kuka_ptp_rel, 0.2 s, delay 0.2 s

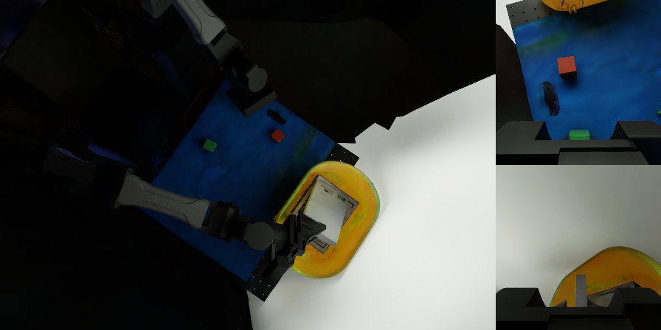R joints 15 151 140 -1 -5 53, 692 -6 171, 92 34 -21, 4 -61 -79, 31. L joints -8 95 52 -12 7 12, 359 186 26, 54 -21 -82, -37 -93 -1, 26. Camera 517 -55 1066, -6 9 -99, 83 56 0

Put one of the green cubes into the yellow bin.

R: PTP_REL {A1 -1.04, A2 -0.49, A3 2.18, A4 -2.67, A5 -1.85, A6 -0.56}
R: GRIP(29.9)
L: PTP_REL {A1 0.29, A2 -1.90, A3 3.74, A4 -3.38, A5 0.53, A6 -0.29}
L: GRIP(0.0)
